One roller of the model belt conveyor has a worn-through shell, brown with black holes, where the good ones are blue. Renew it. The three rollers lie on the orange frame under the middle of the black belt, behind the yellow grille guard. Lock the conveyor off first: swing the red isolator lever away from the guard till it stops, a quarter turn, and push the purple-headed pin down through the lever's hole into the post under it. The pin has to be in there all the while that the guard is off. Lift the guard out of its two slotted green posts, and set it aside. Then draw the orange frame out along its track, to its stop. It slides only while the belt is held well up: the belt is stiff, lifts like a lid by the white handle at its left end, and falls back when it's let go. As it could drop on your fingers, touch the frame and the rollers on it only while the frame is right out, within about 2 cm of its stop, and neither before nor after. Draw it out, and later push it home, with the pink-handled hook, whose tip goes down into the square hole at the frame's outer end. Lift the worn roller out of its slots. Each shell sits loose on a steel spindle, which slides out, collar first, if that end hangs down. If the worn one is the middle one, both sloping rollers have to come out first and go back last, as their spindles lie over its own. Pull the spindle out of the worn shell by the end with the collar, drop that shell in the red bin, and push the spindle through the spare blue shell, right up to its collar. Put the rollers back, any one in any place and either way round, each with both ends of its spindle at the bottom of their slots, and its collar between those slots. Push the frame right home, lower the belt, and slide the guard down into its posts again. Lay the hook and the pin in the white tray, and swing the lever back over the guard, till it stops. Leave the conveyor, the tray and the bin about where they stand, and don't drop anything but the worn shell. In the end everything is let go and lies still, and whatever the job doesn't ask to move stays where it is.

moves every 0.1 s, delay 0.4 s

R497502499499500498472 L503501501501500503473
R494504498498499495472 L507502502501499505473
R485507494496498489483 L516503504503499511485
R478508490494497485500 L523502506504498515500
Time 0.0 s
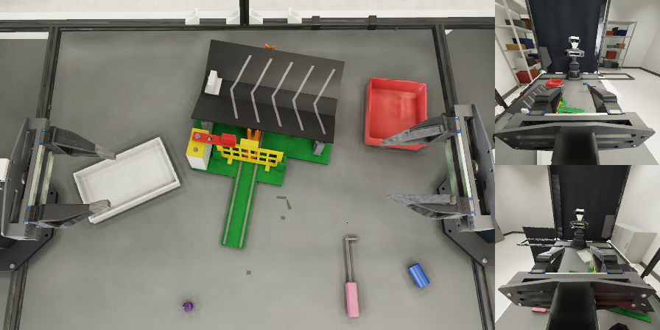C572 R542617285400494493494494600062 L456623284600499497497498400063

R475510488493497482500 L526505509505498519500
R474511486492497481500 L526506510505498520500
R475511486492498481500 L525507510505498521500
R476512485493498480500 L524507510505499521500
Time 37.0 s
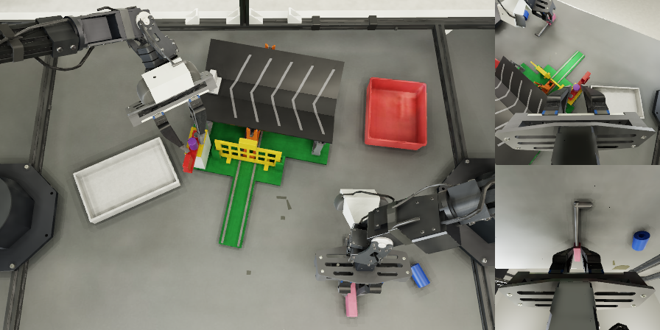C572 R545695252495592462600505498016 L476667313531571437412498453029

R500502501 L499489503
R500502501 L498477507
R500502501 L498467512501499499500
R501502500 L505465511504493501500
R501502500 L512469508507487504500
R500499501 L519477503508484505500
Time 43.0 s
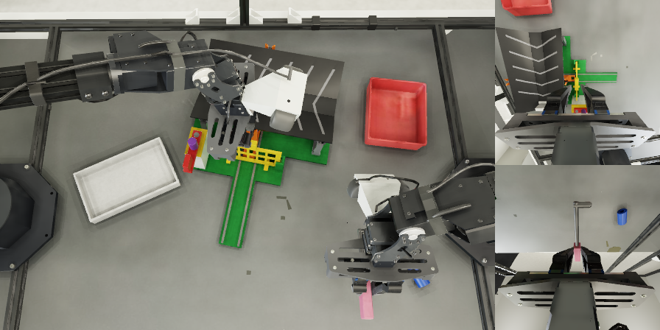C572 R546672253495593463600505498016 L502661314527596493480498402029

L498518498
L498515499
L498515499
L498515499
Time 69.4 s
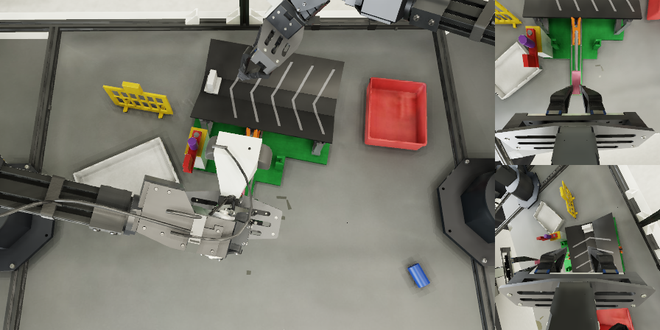C572 R497655344444582488532534589051 L496671286507595532598499480020

R479508510511493492500 L499504501
R486507507507496496500 L499503500
R492508504504498499500 L499502500
R496507503503499500500
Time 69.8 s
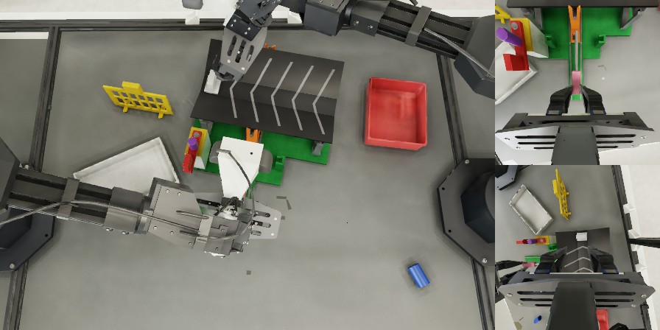C572 R487662347460592496523514596051 L496679287507595531598499479020

R496504502503499501500
R496503501
R496504500
R497505500502499500500
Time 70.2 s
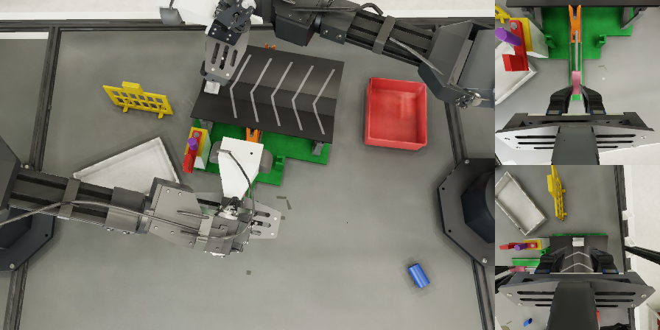C572 R483667350467594501518506598051 L496679287507595531598499480020

R498506500
R497503499
R498498499
R498497499
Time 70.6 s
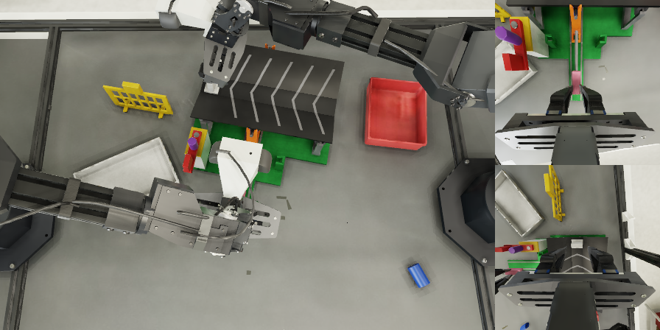C572 R482669350466594502518504598051 L496679287507595531598499480020

R498496500
R498496499
R499496499
R499496499
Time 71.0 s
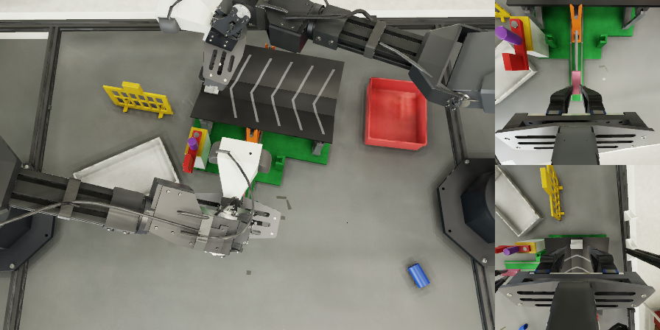C572 R482672350468595502518504598051 L496680287507595531598499480020

R499496499
R498496499
R498496499
R499496499
R499496499
R499496499
R499496499
R499499499 L500501501
R499501500 L500503502
R498509499 L501505504
R498515498 L501508507
R499519498 L501509506
R499519498 L501511503
R500518499 L501511502
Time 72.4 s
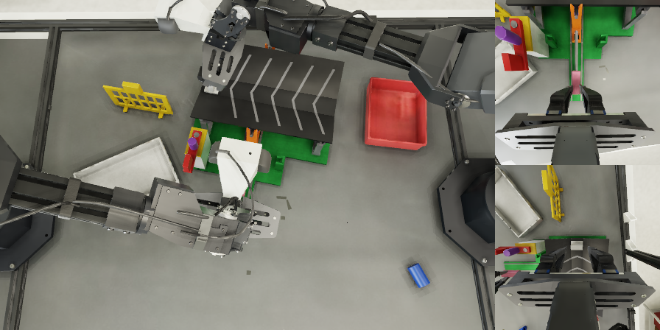C572 R481672350466594503518503598051 L496680288507595531598499480020

R501517498 L501511501
R501511498 L500507501
R501506498 L501503501
R500502498
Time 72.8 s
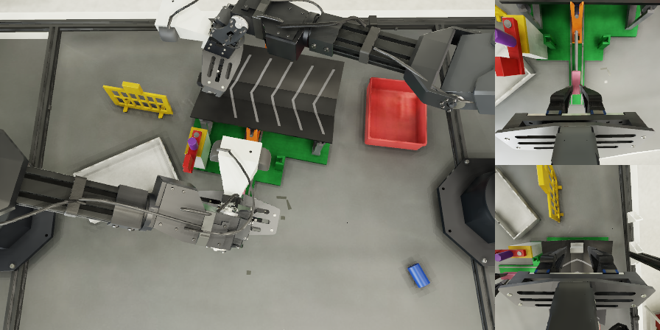C572 R480677350466594503518503598051 L496683289507595531598499480020

R501502498
R501502498500499500460
R501502498500499500460
R501501498500500500462
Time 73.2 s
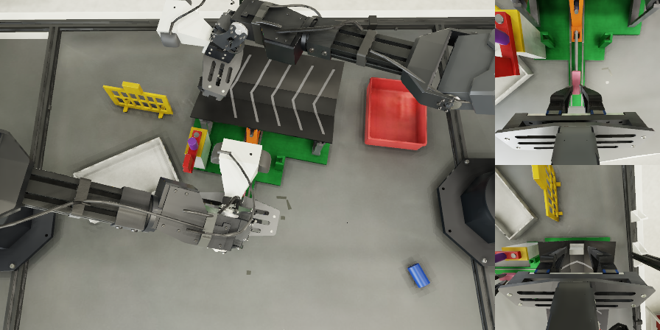C572 R480680350466594503518503598051 L496686289507595531598499480020

R501501500500500500469
R501501500500500500469
R500501499501500500469
hold
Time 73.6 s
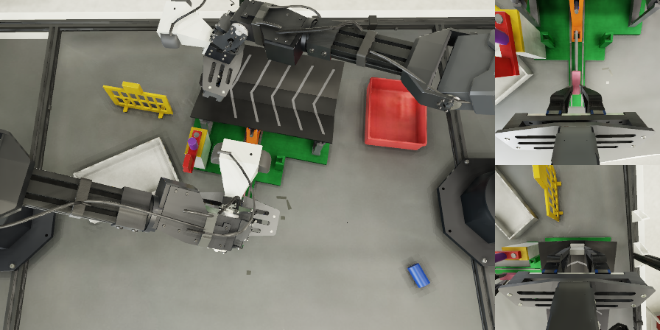C572 R480680350466594503517503598032 L496686289507595531598500480020

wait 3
R502493499
R503487499
R505475498
R507464498
R511453498
R515450497
R518450497
R518455496
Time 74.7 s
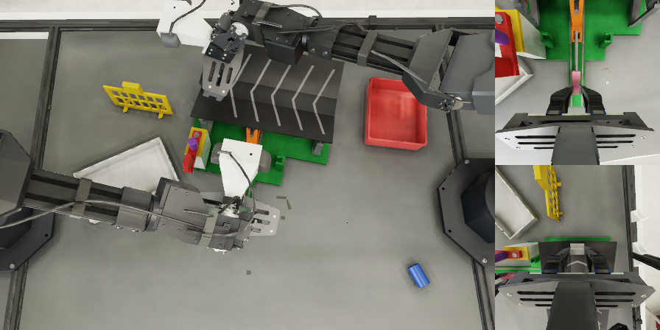C572 R481678350466594503518503598032 L496686289507595531598500480020

R516465497
R515471497
R515475498
R514478498
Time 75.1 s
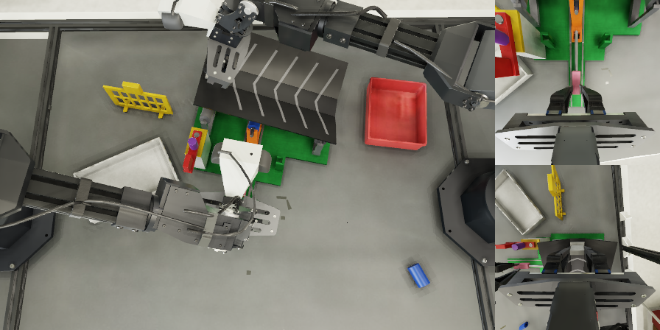C572 R484665349466594504518502598032 L496686289507595531598499480020

R513481498
R511485499
R510487498
R510487499
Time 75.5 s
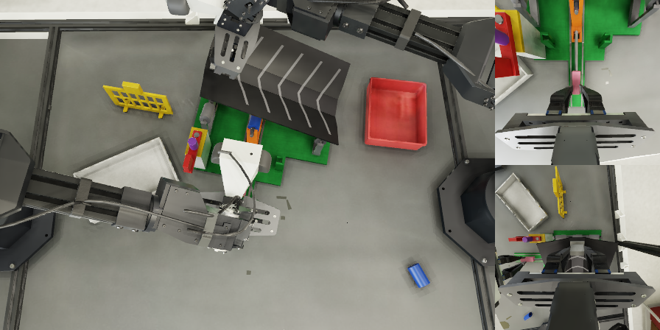C572 R487657348466594504518502598032 L496686289507595531598499480020

R511487498
R511487498
R511488499
R509491499
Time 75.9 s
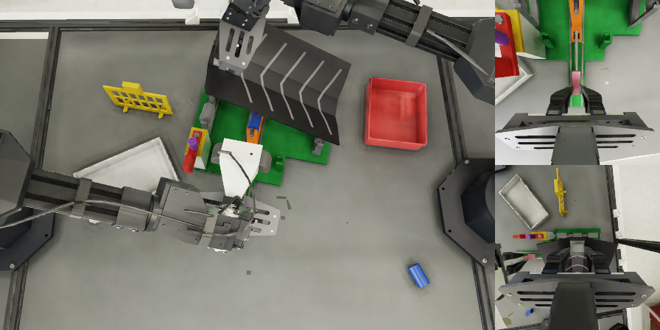C572 R489653348466594505518502598032 L496686289507595531598499480020

R507494499
R506495499
R506495499
R506496499
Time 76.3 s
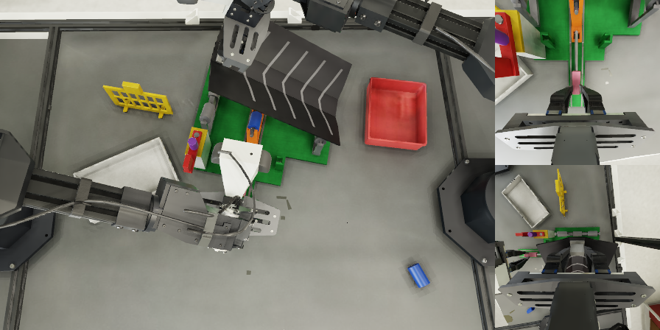C572 R491651348466594505518502598032 L496686289507595531598499480020

R506496499
R506496499
R505497499
R503499500
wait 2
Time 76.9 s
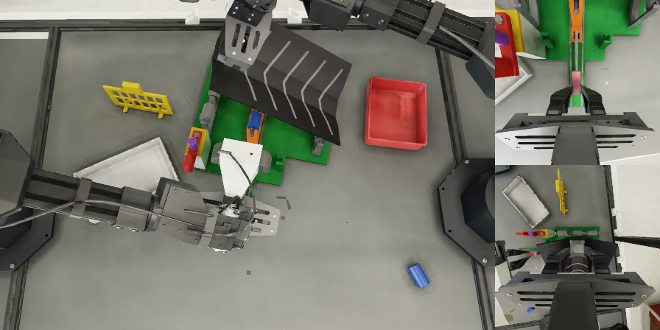C572 R491650348465594505518502598032 L496686289507595531598499480020

R501502500
R501502500
R501503500
R501502500
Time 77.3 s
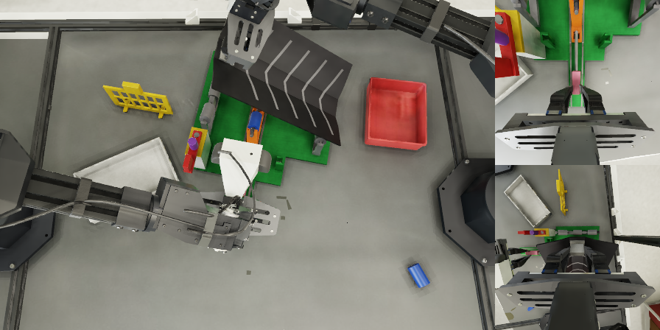C572 R492649347465594504518502598032 L496686289507595531598499480020

R501503500
hold
R500502500
R501502500
L499500498
R501502500 L499500497500501500490
R500502500 L498499492501501499490
R500502500 L497498488
R500502500 L493499475
R501503500 L490499464
R501503500 L489499454
R500502500 L487499450
L487499451
R500502500 L488499452
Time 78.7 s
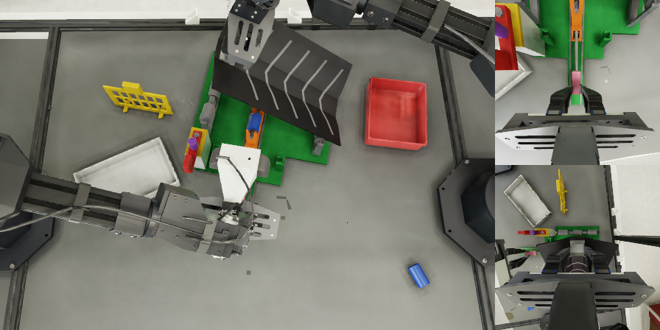C572 R492649347465594504518502598032 L496685287508594532598498482020

R501503500 L489500453
R501503500 L490500452
R500502500 L489501452
L489500453
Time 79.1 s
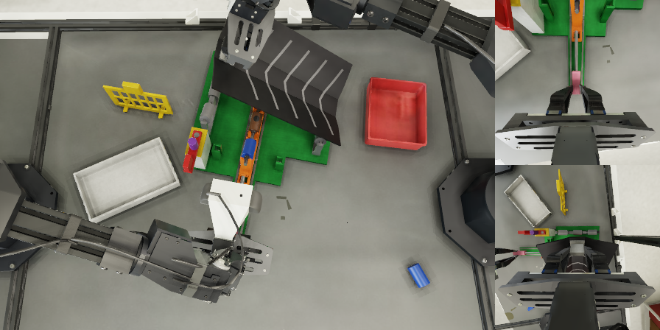C572 R492649347465594504518502598032 L493685273508594533598498481020

R500502500 L491500464
R501503500 L492500469
R501503500 L493501472
R500502500 L492500472
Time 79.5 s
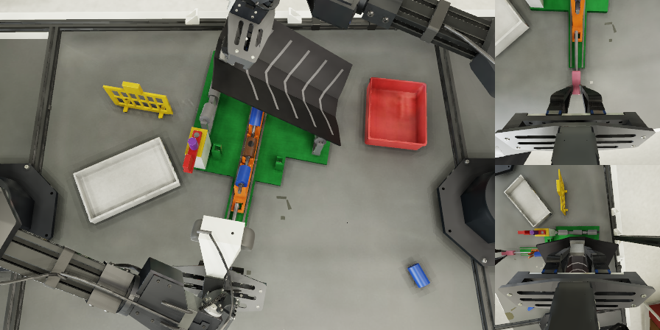C572 R492649347465594504518502598032 L490685259508594533598498482020

L493500473
R500502500 L493500475
R501503500 L494500479
R501503500 L494500481
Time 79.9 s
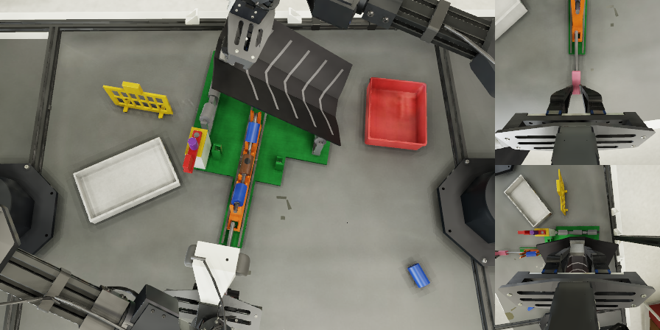C572 R492649347465594504518502598032 L488685251508594533598498482020

R500502500 L494500482
R500502500 L494500482
R500502500 L494500481
R501503500 L494500483
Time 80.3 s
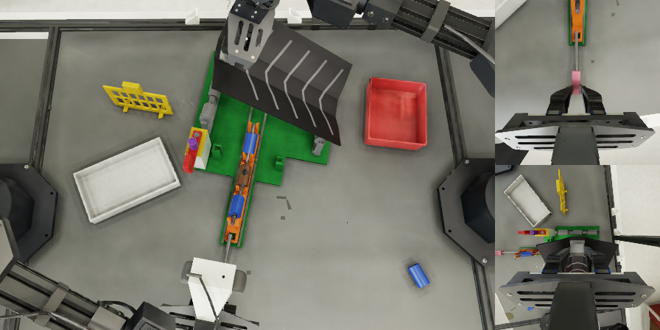C572 R492649347465594504518502598032 L487685246508594533598498482020

R501503500 L495500486
R500502500 L496500489
L496500490
R500502500 L496500491
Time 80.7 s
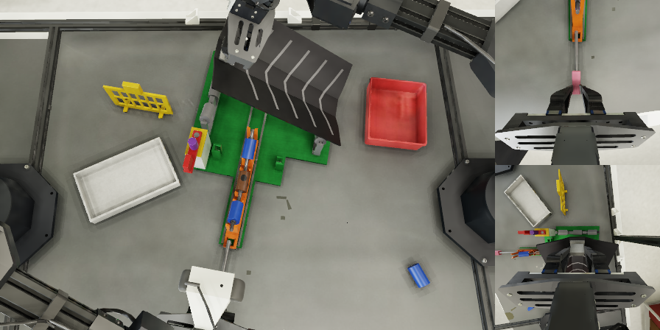C572 R492649347465594504518502598032 L487685244508594533598498482020

R501503500 L496500492
R501503500 L498500494
R500502500 L498500496
L498500497
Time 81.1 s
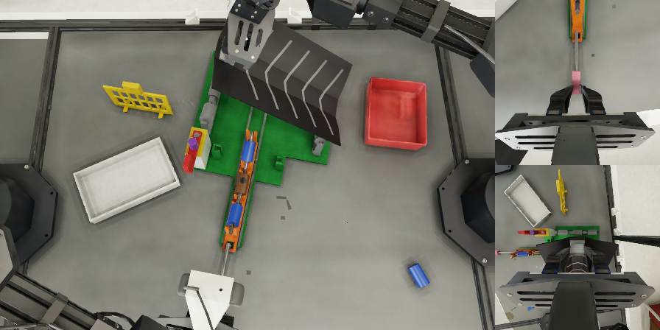C572 R492649347465594504518502598032 L486685242508594533598499481020

R500502500 L499500497
R501503500 L499500497
R501503500 L498500498
R500502500 L499500497
L499500497
R501502500 L499500497
R501503500 L498500498
R501502500 L498500498
R497506501 L498502498501501500490
R494511501 L498503498
R489519502 L499506498503501499490
R485528504 L499508499505501499490
R483533504 L499510500506501499490
R482536504 L500510500506500499490
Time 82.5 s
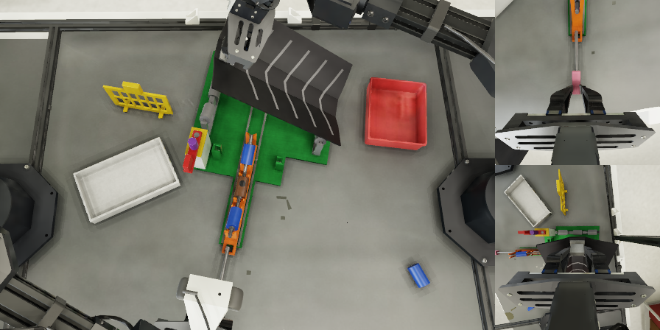C572 R492649347465594504518502598032 L486685241508594533598499481020

R482538504 L500510501506500499490
R483540504 L500510501507500499490
R485538503 L500510502507500500490
R487534502 L500509503506500500490
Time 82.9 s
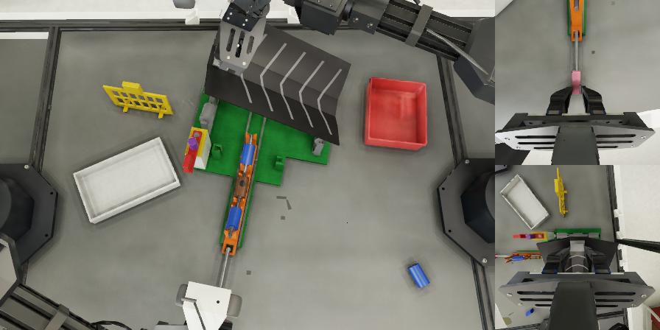C572 R488656348465594503517503598032 L486688241509592538598498480020

R489526502 L500510503504500500490
R491522501 L499510503
R492520502 L499510504
R493518501 L498510504
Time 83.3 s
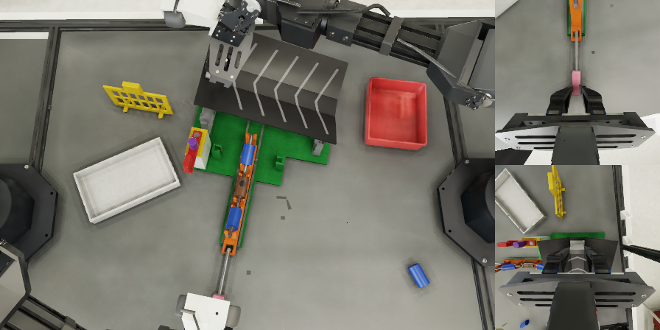C572 R484667349466594503517503598032 L486690241511589544598498480020

R494516501 L498510504
R494511501 L498510504
R494510501 L498510504
R494512501 L498510504
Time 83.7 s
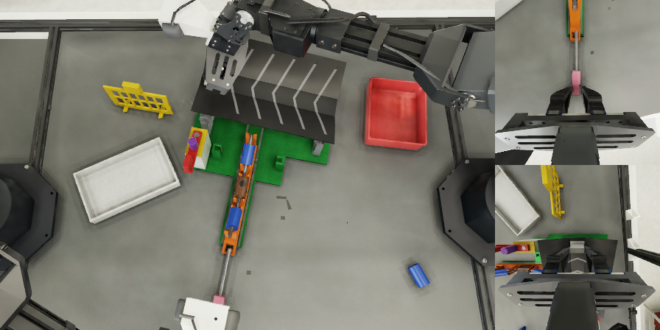C572 R483674349467594503517503598032 L487690240512588546598497479020

R495512501 L499510504
R495512501 L499510504
R495509501 L499510504
R495506501 L499510504
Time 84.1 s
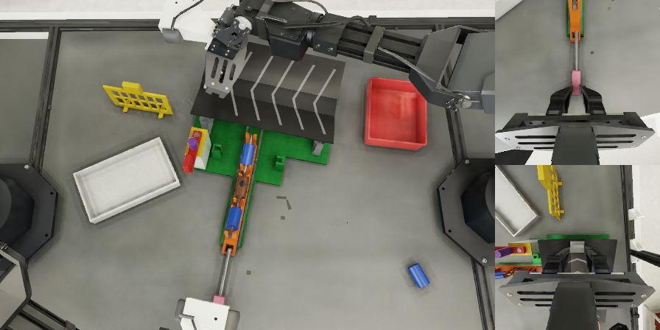C572 R482677350467594503518503598032 L487690240512588546598497479020

R495505501 L498510504
R495504501 L499510504
R495503501 L499510504
R496503501 L498510504
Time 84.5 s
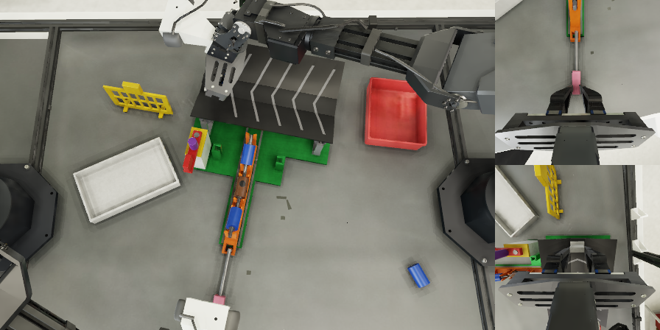C572 R482679350467594503518503598032 L487690240512588546598497479020

R496503501 L498510504
R496502501 L498510504
R496502501 L498510504
R496502501 L498510504
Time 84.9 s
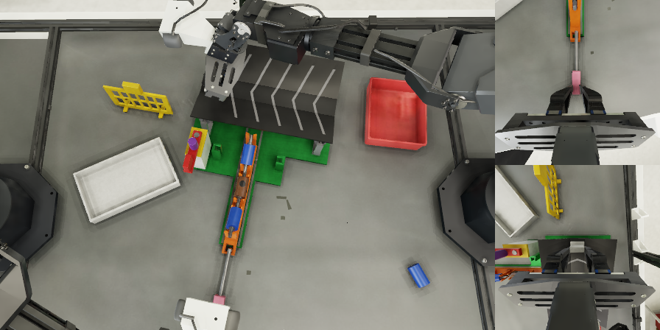C572 R482680350467594503518503598032 L487690240512588546598497479020

R496501501 L498510504
R496501501 L498510504
R496500500 L498510504
R496500500 L498510504
R496501500 L498510504
R496500500 L498510504
R496500500 L498510504
R496500500500500501519 L498510504501499502521
R496500500500500501519 L498510504501500502521
R496500500500500501516 L499508504501500501516
R496497500 L499502504
R496497500 L499501505
